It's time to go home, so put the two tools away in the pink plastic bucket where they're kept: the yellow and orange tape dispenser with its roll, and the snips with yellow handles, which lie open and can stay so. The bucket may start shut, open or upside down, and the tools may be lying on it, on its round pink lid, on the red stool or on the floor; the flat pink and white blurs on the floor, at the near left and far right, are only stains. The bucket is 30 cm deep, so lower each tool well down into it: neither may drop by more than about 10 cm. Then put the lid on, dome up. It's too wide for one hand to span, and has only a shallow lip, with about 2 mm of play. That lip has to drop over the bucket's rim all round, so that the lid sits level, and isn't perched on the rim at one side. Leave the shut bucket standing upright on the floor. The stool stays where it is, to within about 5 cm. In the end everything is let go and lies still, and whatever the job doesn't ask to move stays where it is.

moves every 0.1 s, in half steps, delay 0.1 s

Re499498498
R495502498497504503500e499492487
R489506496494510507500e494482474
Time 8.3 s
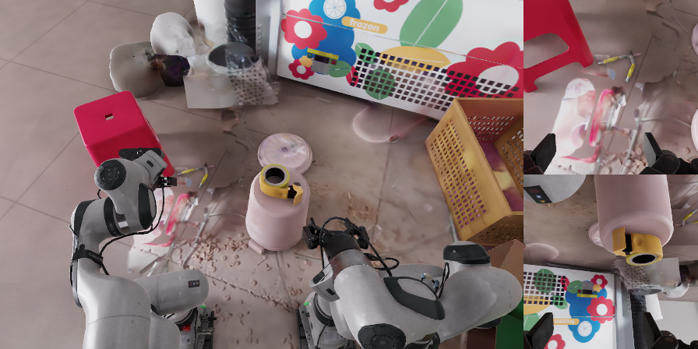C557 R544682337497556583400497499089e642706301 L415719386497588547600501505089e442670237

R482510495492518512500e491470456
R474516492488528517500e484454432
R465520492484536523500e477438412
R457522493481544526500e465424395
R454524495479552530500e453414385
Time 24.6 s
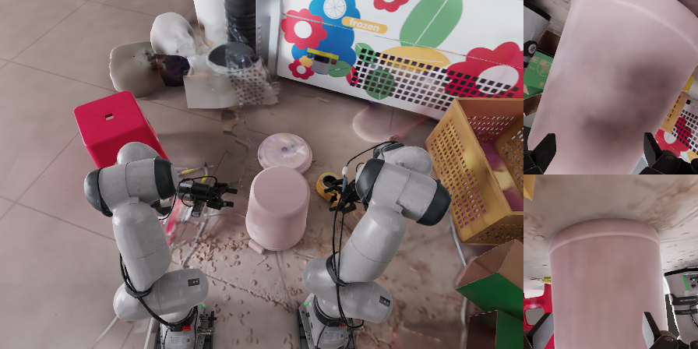C557 R567777399408538490506488401089e587659345 L480772400599507485510543590089e420663352

R461476441452550549500
R467478449456544543500
R477482464467532533500
R485482476472524526500
R493486490481514516500
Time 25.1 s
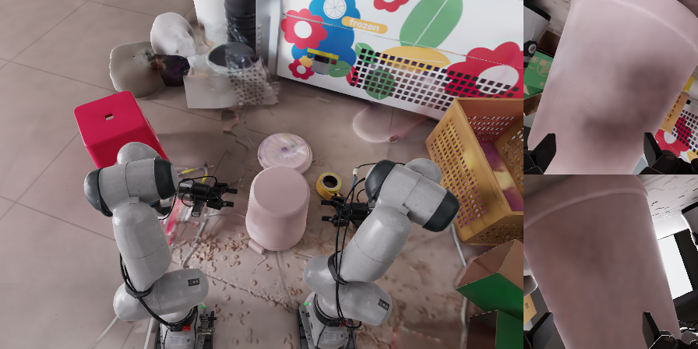C557 R560775388401512511485465407089e591660343 L480772400599507485510543590089e420663352

R501490497485508509500
R505490502489504505500
R506490504489502505500
R508490503491502504500
R508490503491502504500
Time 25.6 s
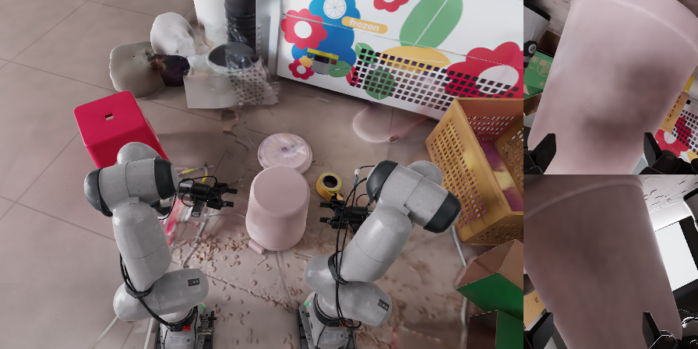C557 R558774387401509515483461410089e592660342 L480772400599507485510543590089e420663352

R508494503493502503500
R506496504
R504498505
R502500504
hold
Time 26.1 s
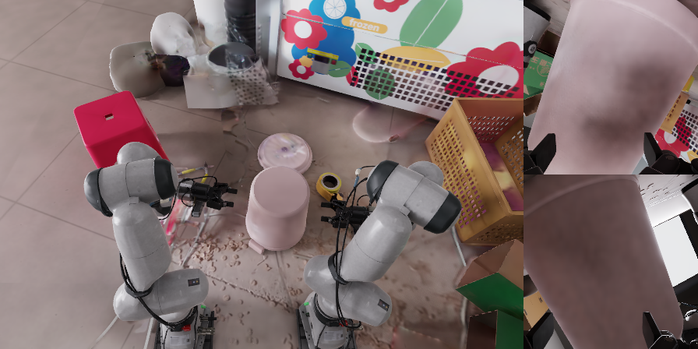C557 R559773387402507516482457411089e592660342 L480772400599507485510542590089e420663352

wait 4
R483510501 L516510497
R467516504 L531518495
R446528507 L552532489
R430538506 L568546486
R431544503 L568550484
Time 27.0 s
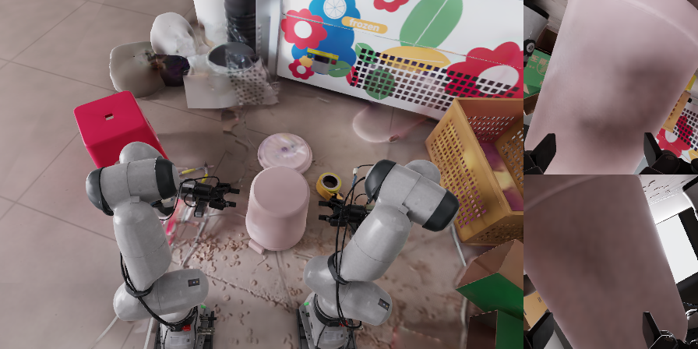C557 R556773389401507515483457412089e591660344 L483772400599506485511542590089e421664353

R438542500 L559548484
R455532499 L542536487
R468524497505502496500 L529524491
R477516498505502496500 L521516493
R480514496506502495500 L516512492
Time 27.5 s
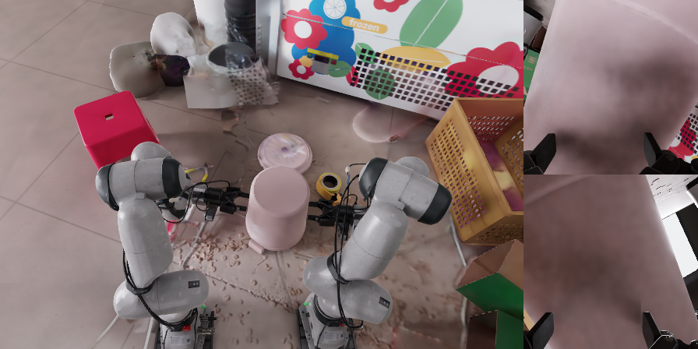C557 R547777390401506514484455412089e589662347 L492778398599505485512542590089e424667356

R480512494506500495500 L516512492
R479512492505500496500 L516512492
R478512490505500496500 L518512492
R478510490505500496500 L518512492500502504500
R477510489505500497500 L518512492
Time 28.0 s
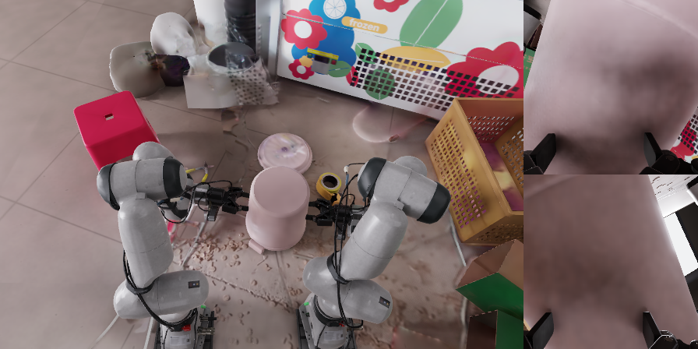C557 R545777390401505514485455412089e589662348 L494777399599505485512542590089e424667357

R474510486 L523514492
R474510486 L523514492
R474510486 L523514492
R474510486 L523514492
R474510486 L523514492
R474510486 L523514492
R474510486 L523514492
R474510486 L523514492
R474510486 L523514492
R449500480505494502500 L547508491502506504500
R418490476504490505500 L575502491501508502500
R415486478504490505500 L581496489501508502500
R415480478504490505500 L584492485501508502500
R416460475506490504500 L585470483501508502500
R417438473506488504500 L585448478499508503500
R418420472515488504500 L584430476509508500500
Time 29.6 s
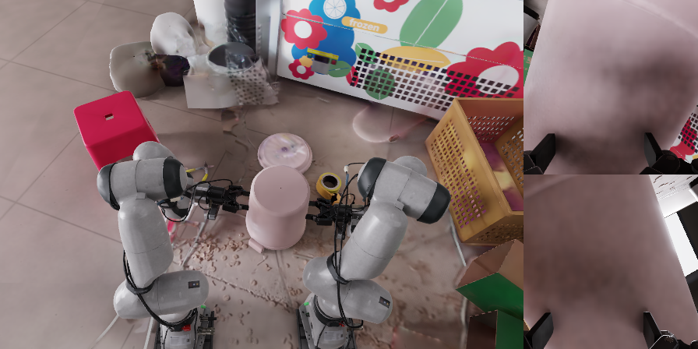C557 R545777391401506515484456412090e588661347 L495777400599505485512541591090e424666356

R419408467521488503500 L583418475515508500500
R419408463534488502500 L582416468527508496500
R421414457543488502500 L581420460536506492500
R421420453552488502500 L581424456544506491500
R422426450554488503500 L580430454547506487500
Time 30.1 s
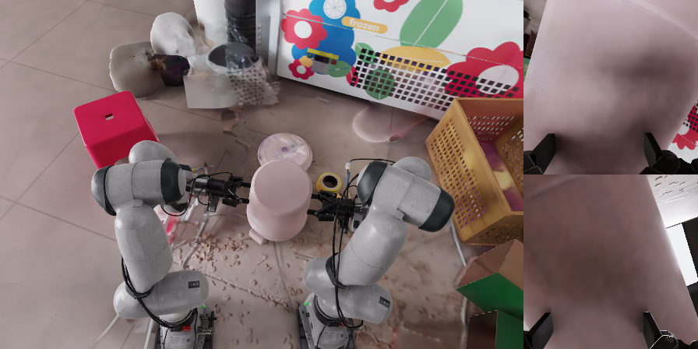C557 R545767393402508516482471406090e584655339 L495766403599507485512525596090e426660349

R424430450556488503500 L580430454549508486500
R424432450556488503500 L578430455551508485500
R424432451558488502500 L578428455551508485500
R424432451558486502500 L577426457551506485500
R425442453558486502500 L575434458551506485500
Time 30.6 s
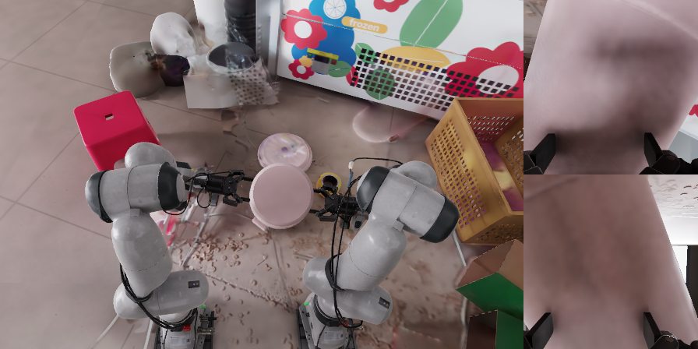C557 R546759392402507519481504402090e582650332 L496757402599507487514492599090e427655342

R423452452555486501500 L575442458548506484500
R423466452555486501500 L575452458550506484500
R423474452558486502500 L575462458549508482500
R423480454558486502500 L576466460549508482500
R423484454558486502500 L574466461551508481500
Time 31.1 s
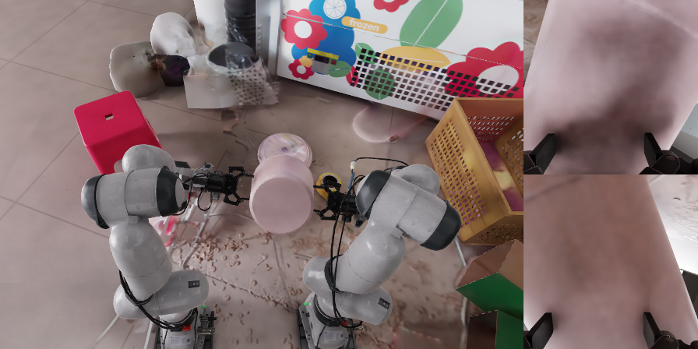C557 R547755392402507521483537409090e580648328 L497753401599507489513459590090e428652338

R422486457558486502500 L575466463551506481500
R422486457559486503500 L576464465550506479500
R422488459559486503500 L574462465550506479500
R422490459557488504500 L574462465550508479500
R422494461557488504500 L574460465549508477500
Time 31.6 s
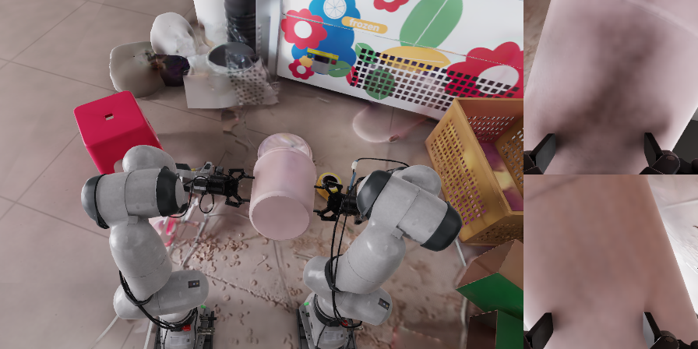C557 R548755392403506522487567427090e580648327 L498753400599506490511430570090e428652338

R421496464557488504500 L574460465549508477500
R422496466557486504500 L576460465549508477500
R422498466557486504500 L577460462548508475500
R423498467558486502500 L577460462550510475500
R426500468558486502500 L579460461549510473500
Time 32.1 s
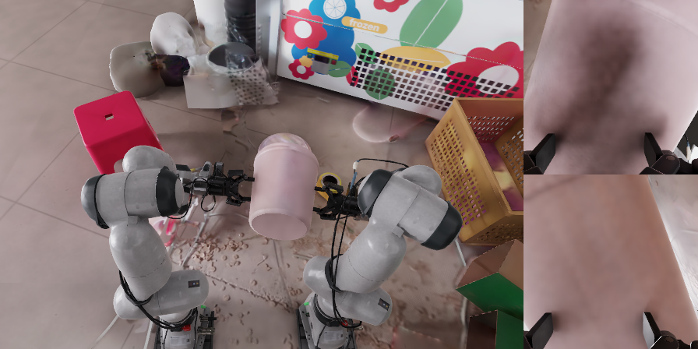C557 R548755392403503524491588454090e581649328 L498754400599505491508410543090e428652338

R427500470558486502500 L579462461549510473500
R426500473558486502500 L581460460548512471500
R426504473558486502500 L580462458548512471500
R426506475558486502500 L579464457548512471500
R427510476558484502500 L578468455548514471500
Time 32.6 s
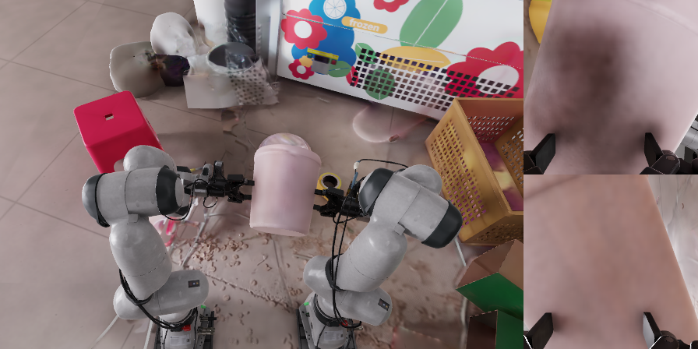C557 R548755392403501524497599486090e583650330 L499755399600503491504400509090e427653339

R428514478558484502500 L578470455546514472500
R426516479558484502500 L577474453546516472500
R426516479560484501500 L576476454546516472500
R426516479560484501500 L578476455548516471500
R425516482560484501500 L578478455549518473500
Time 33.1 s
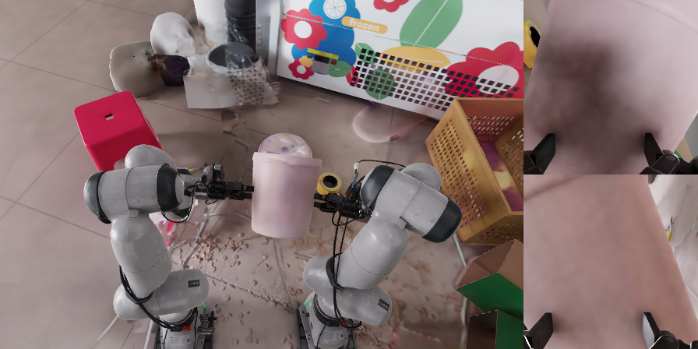C557 R548758392403498524503598519090e585652334 L499758399600500492498403476090e426655342

R427516481560484501500 L579478452547518474500
R427516481560484501500 L579478452547518474500
R427518481559484499500 L580482449545520474500
R426520479559484499500 L579484448545520474500
R428522478556484498500 L578486446544522475500
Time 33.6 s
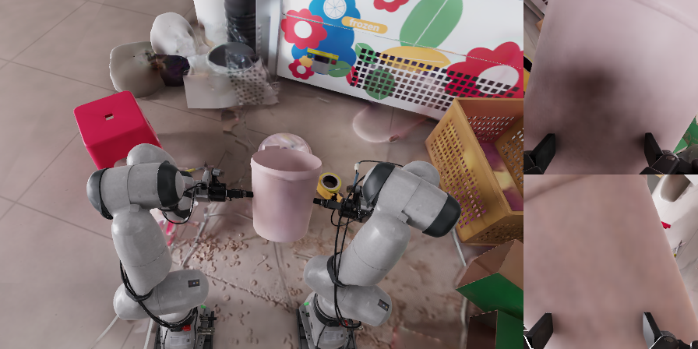C557 R549760393403495522507586550090e588655338 L499761399600498492494417445090e425658347

R428524478556484498500 L578488444544522475500
R428528478556484498500 L579492441543524478500
R428530478556482498500 L578496440543524478500
R428536478554482497500 L579502437541524479500
R431540479554484497500 L579506437541524479500
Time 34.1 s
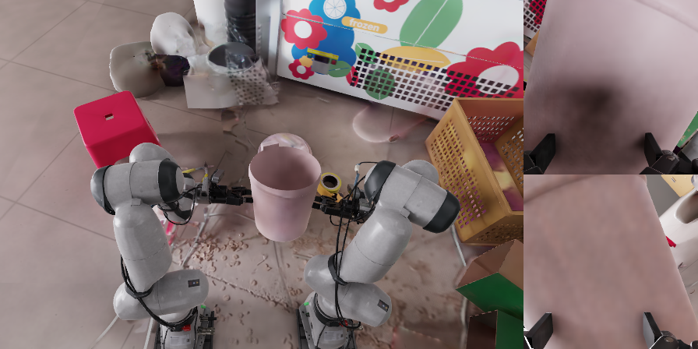C557 R549764394402493521511567574090e591659342 L499766399599496491490437423090e424662352

R431544479550484499500 L579508437535524480500
R432546481546484499500 L579510437531524481500
R432546481535484499500 L579510437521526484500
R432546481527484501500 L578510435511526486500
R432546481518484501500 L578510435506526489500
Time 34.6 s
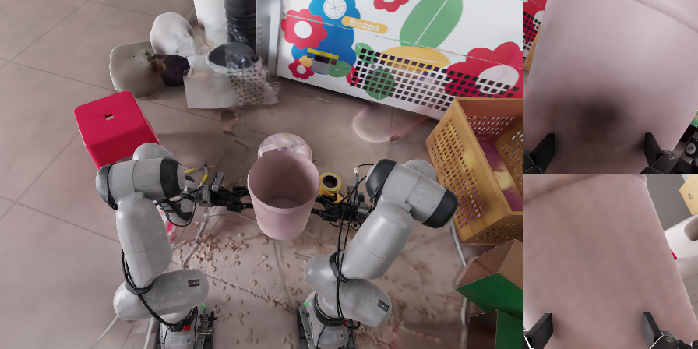C557 R549770394402492519513548587090e594664347 L499773399599494490489456411090e423668357

R432544481514484502500 L580508434501526488500
R432532483512484501500 L580498434499526489500
R431528484510486502500 L580496434498526490500
R431526484510486502500 L579494432498526490500
R430526482510486502500 L579494432498526492500
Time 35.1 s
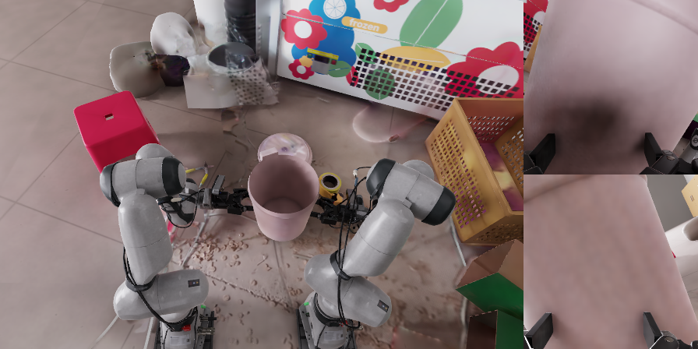C557 R549776394402492518513546588090e597668350 L500778400599493490488458410090e422672361

R430520482510486502500 L581488432498526492500
R430522482510486502500 L581488432498526492500
R431522484510486502500e508520516 L581490432498526492500
R429518485510486502500e508518512 L581486432498526492500
R431516484510486502500 L581486432498526490500
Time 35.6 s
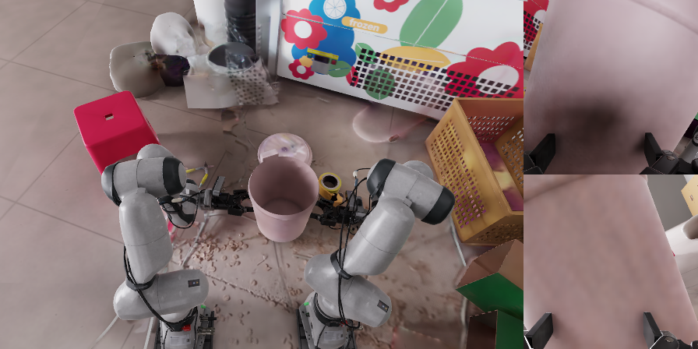C557 R549779393402492518513545588090e598671352 L500780400599493490488458410090e422674363

R429518485510486502500 L579490432498526490500
R429516485510486502500 L579490432498526490500
R427514485509486500500 L579490432498526490500
R428514487507486501500 L577490433496524491500
R428512487507486501500 L577490433496524491500
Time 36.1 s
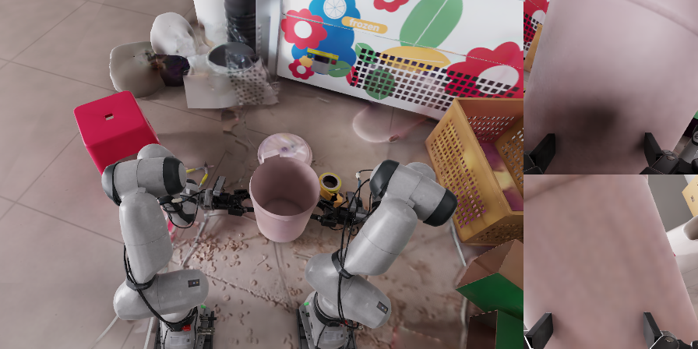C557 R550780393402491518512545588090e600672351 L500780400599493490487459410090e422674363

R428512487507486501500 L577490433497524493500
R426512488507486501500 L577490433497524493500
R426512488507486501500 L577490433497524493500
R426512488507486501500 L577490433497524493500
R426512488507486501500 L577490433497524493500
R426512488507486501500 L577490433496524491500
R426512488507486501500 L577490433496524491500
R426512488507486501500 L577488433496524491500
R444510484507486501500 L562488438497524493500
R460508481507488501500 L546488441497522493500
R486504475506490499500 L518486450496520495500
R512500470506490499500 L494486459496518495500
R538496467506494499500 L469484470496514495500
R563492469506496499500 L445486486495510498500
R589492474499504494500 L421488506495504504500
